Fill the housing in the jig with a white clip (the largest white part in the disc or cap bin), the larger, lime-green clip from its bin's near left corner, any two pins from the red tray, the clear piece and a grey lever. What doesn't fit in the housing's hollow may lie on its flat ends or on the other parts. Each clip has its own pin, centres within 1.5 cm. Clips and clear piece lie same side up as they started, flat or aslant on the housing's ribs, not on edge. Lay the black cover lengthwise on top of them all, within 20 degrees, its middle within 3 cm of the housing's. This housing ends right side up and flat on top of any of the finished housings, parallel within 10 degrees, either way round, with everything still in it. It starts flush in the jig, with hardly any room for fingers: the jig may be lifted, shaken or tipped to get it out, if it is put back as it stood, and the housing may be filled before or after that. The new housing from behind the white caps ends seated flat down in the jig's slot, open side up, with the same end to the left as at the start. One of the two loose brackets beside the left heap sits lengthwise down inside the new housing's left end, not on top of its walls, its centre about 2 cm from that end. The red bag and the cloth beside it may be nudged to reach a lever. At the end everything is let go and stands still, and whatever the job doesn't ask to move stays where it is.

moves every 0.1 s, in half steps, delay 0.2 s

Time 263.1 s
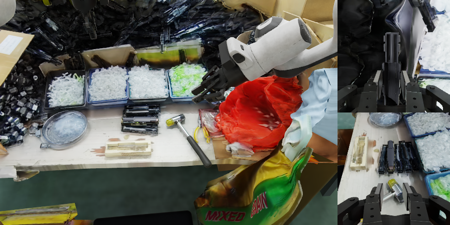C546 R518649408423564500500500600028e622557364 L431631473498598518514518403025e399575346

L512464450
L517478424
L520490410
L523498394
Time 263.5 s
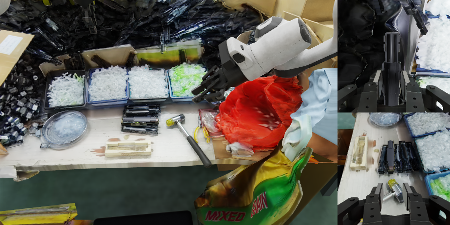C546 R518649408423564500500500600028e622557364 L433625470498598519514519403025e399568343

L523500378
L520500375
L519504372
L519508372
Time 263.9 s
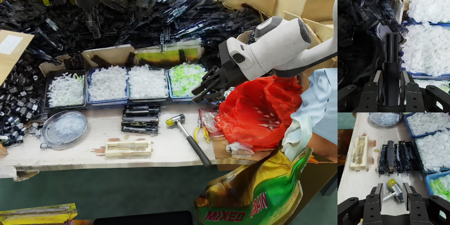C546 R518649408423564500500500600028e622557364 L438625461499598518514518403025e398554337

L517512378
L517522382500502504490
L516530384500504504490
L516534389502504505490
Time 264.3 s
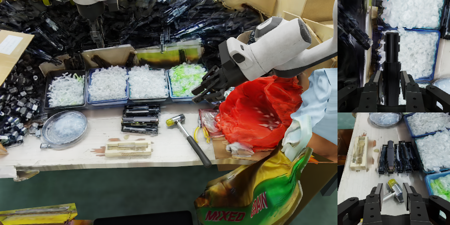C546 R518649408423564500500500600028e622557364 L444626447499599516514516402025e398543328

L517536391504504506490
L517536391504504506490
L518534394504504506490
L518532394504504506490
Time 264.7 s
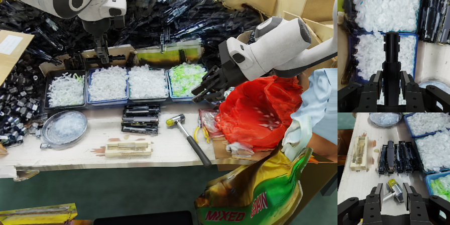C546 R518648408423564500500500600028e622557364 L449631434497599515512516402025e398536321

L517532396504504506490
L517530397505504504490
L517532397505506504490
L517532397505506504490
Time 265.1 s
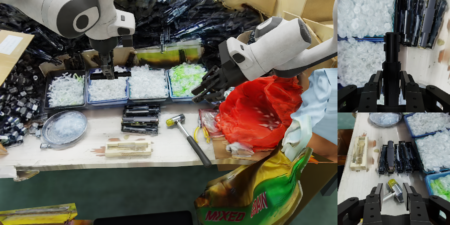C546 R518648408423564500500500600028e622557364 L453636422495599515510515402025e399533316

L516532399505506504490
L518532398505504504490
L518532398505504504490
L518530400505504504490
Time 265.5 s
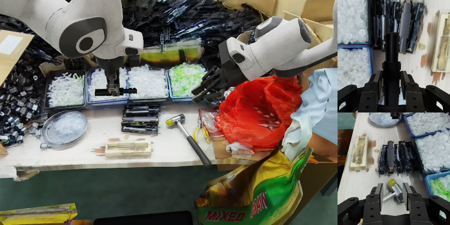C546 R518648408423564500500500600028e622557364 L459643408494599515507515401025e401530311

L515540406505504504490
L512548413504504502490
L508554420504504502490
L500564434
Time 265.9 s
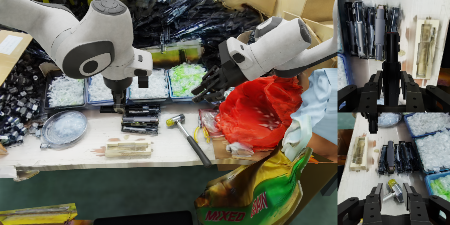C546 R518648408423564500500500600028e622557364 L464649396491598515506516401025e402529308

L495566449
L495566463
L495562473
L496554480
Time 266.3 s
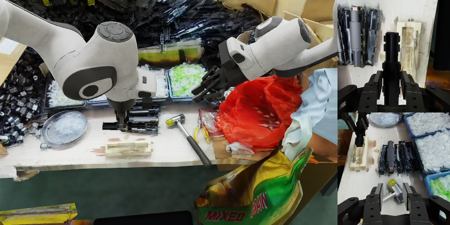C546 R518648408423564500500500600028e622557364 L465657387490598515505516401025e404529307

L496546485
L495538487
L494532489
L494528489
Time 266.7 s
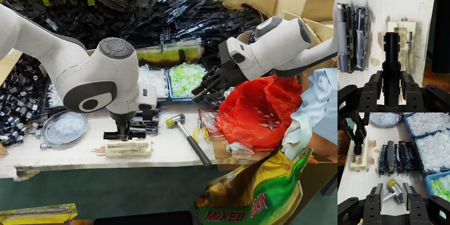C546 R518648408423564500500500600028e622557364 L465664384490598515505516401025e406531310

L494526489
L494528489
L494526489
L496520489
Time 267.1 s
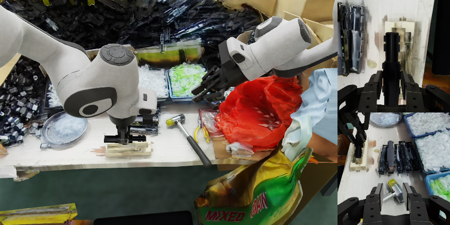C546 R518648408423564500500500600028e622557364 L465667384490598515505516401025e407532311

L495516491
L495510491
L495508491
L495508491
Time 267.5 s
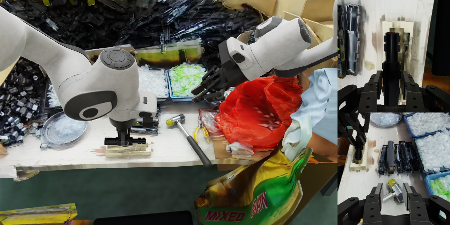C546 R518648408423564500500500600028e622557364 L465669383490598515505516401025e407533311

L495508491
L495508491
L496504494
L497500497
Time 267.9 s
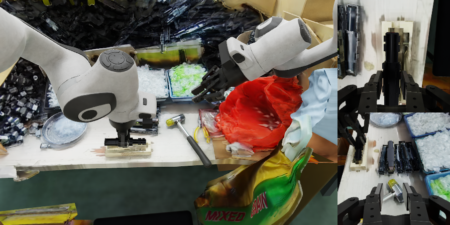C546 R518648408423564500500500600028e622557364 L465670383491598516504517401025e407533311

hold
L499496502
L499496502
L500496500
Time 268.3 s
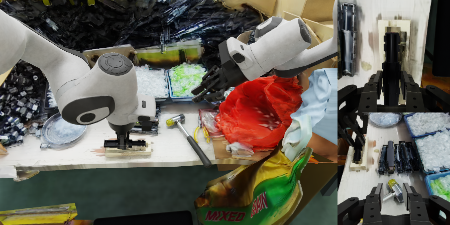C546 R518648408423564500500500600028e622557364 L465671382491598517504517402025e408533311

L500496500
L500496500
L500496500
L500496500
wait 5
L500504500
L504506502
L504510502
L504514502
L501516503
L501520503
L503522503
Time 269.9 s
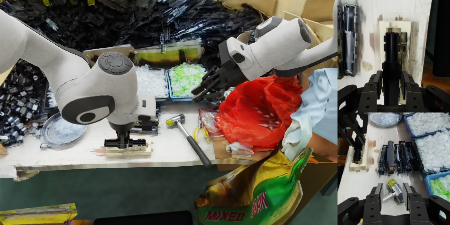C546 R518648408423564500500500600028e622557364 L465670383491598517504517402025e407533311

L503524503
L507522503
L509520504
L511520505
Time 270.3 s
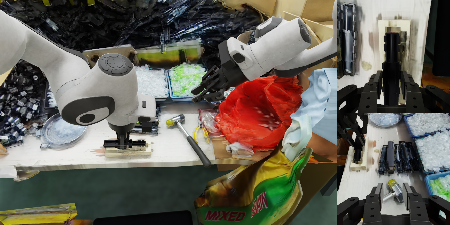C546 R518648408423564500500500600028e622557364 L464671382491598517504517402025e408533311

L512518508
L511518510500502496490
L511518510501502494490
L509520509502500492490
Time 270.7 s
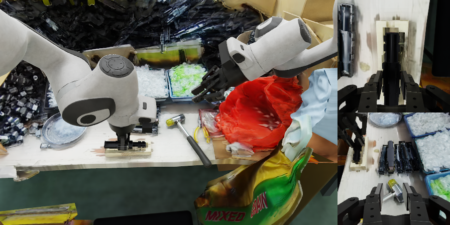C546 R518648408423564500500500600028e622557364 L465671382491598517504517402025e408533311

L506520507500500491490
L504522506500500491490
L504520506498500490490
L501520507498500490490
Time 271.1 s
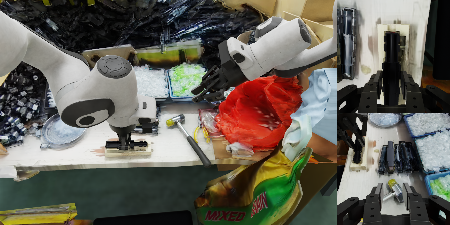C546 R518648408423564500500500600028e622557364 L466672382493598518504518402025e408533311

L501518507497500492490
L502518505498500495490
L505516504
L507516503
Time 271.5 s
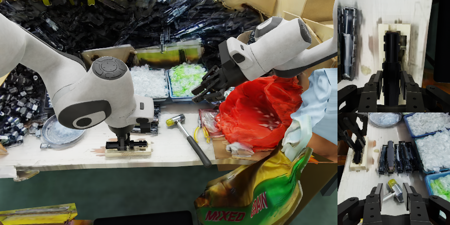C546 R518648408423564500500500600028e622557364 L465672382496598518505519402025e407533312

L505514504
L505512504
L505506504
L505502504
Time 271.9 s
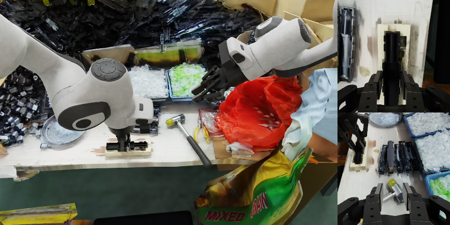C546 R518648408423564500500500600028e622557364 L466673382497598518505518402025e408534313

L505500503
L505500503
hold
hold
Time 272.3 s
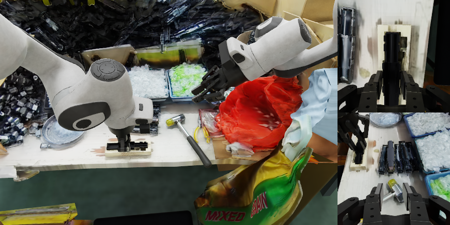C546 R518648408423564500500500600028e622557364 L466674383498598518505518402025e408534313

hold
hold
hold
L498500499500500500514
L498500499500500500507
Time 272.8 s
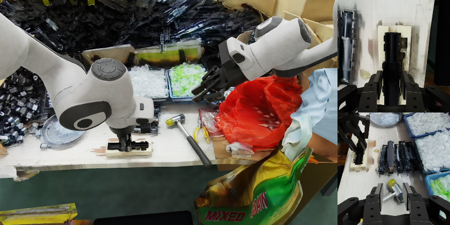C546 R518648408423564500500500600028e622557364 L466674383498598518505518402025e408534314

L498500499500500500507
hold
hold
hold
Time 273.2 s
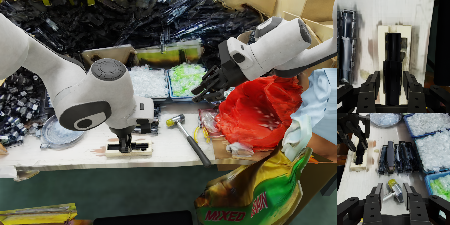C546 R518648408423564500500500600028e622557364 L466674383498598518505518402032e408534314

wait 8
L497492497
L495486496
L495466496
L495448496
L485426493499502502500
L476408491499504502500
L461420489498520504500
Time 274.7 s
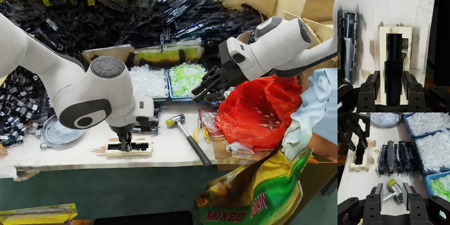C546 R518648408423564500500500600028e622557364 L467672383499599517505517402032e407533313

L449440485497536505500
L438464482497546507508
L433482482495550506508
L430490481495552506506
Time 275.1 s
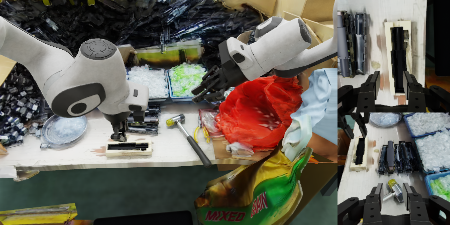C546 R518648408423564500500500600028e622557364 L463663384500599516494516402033e402529309

L431492483496554505500
L432490484497554503500
L435488483497554503500
L435488483498554504500
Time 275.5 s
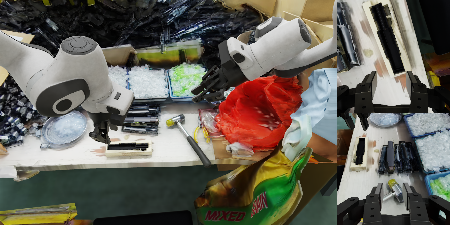C546 R518648408423564500500500600028e622557364 L455663383500599513470512405040e397527308

L435488483499556502500
L435488483499556502500
L434488485499556502500
L434488485498554504506
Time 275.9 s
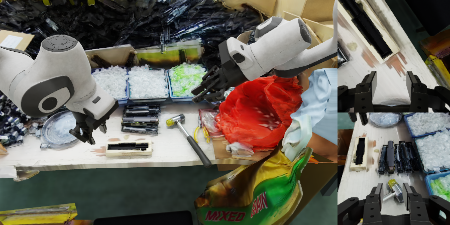C546 R518648408423564500500500600028e622557364 L444664382502600508442508419041e392525307

L434488485498554504506
L434488485498554504500
L435490483498554504500
L433490482497554505500
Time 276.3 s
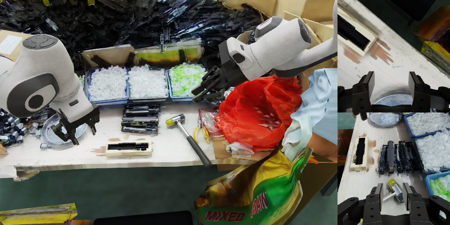C546 R518648408423564500500500600028e622557364 L436664382503600505424506436047e389524305

L433490482497554505500
L433490482497556507500
L432490484497556507500
L424494489497548507500
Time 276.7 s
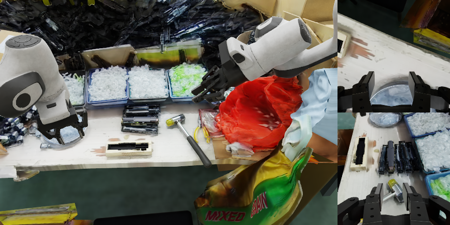C546 R518648408423564500500500600028e622557364 L425665381503600503407504463047e385523304

L413498493497540505500
L412504499497526505500
L418508502498514504500
L430510503500508504500
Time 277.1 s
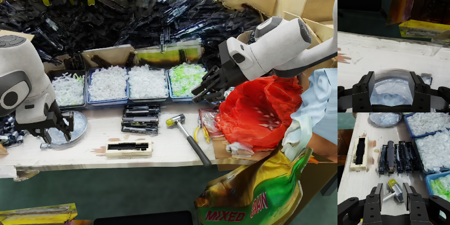C546 R518648408423564500500500600028e622557364 L414666381502600500401502486047e383523304

L443510504
L456510504
L464510506
L476510504
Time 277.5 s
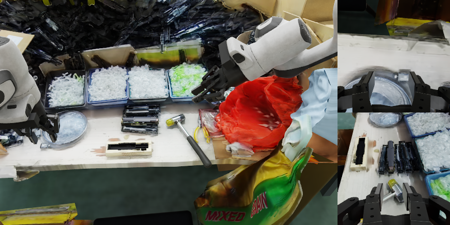C546 R518648408423564500500500600028e622557364 L404667382501600499401501489047e380523304

L483514503
L488518503
L490522502
L490524502
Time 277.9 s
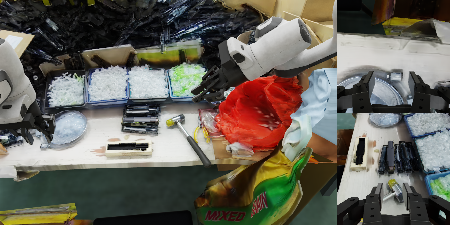C546 R518648408423564500500500600028e622557364 L401668382501600499401501490047e379523305

L490526502
L490520502
L492514503
L494508504
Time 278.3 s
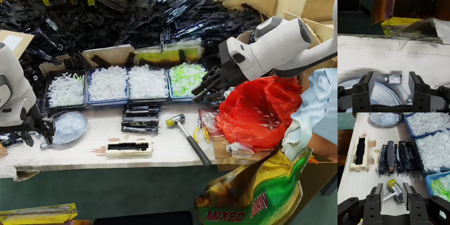C546 R518648408423564500500500600028e622557364 L400671382501600499400501491047e379524307

L496504505
L496502505
L497502503
L500504500
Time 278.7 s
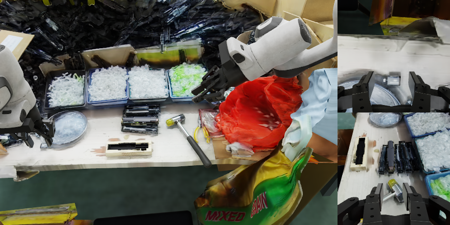C546 R518648408423564500500500600028e622557364 L400672382501600499400501492047e378524308

L503502499
L503502497
hold
hold
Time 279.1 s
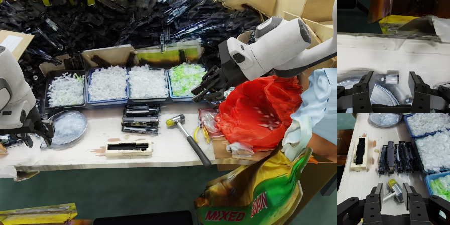C546 R518648408423564500500500600028e622557364 L399672382500600500400500491047e378525308

hold
hold
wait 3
L499504502500500500481
L498510504500502500481
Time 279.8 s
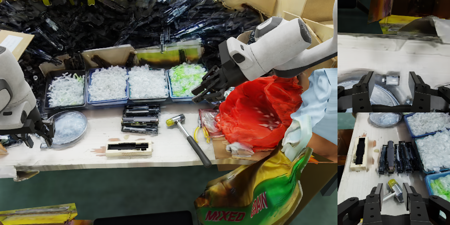C546 R518648408423564500500500600028e622557364 L399673382500600500400500491047e378525308

L497516505500502500484
L497518505498502499494
L498520504
L501520503
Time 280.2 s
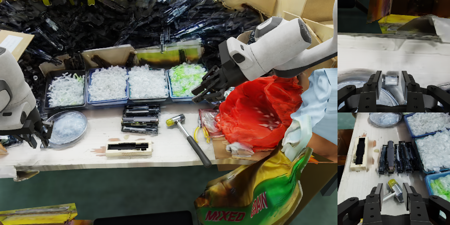C546 R518648408423564500500500600028e622557364 L399673382500600500400500492027e378525309

L500514504
L502510505
L503504508
L503502508
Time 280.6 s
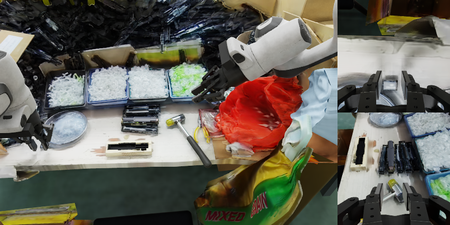C546 R518648408423564500500500600028e622557364 L399676381500600500400500492027e378526310

L503500508
L503500508
L501502507
L501502507
L500502504
hold
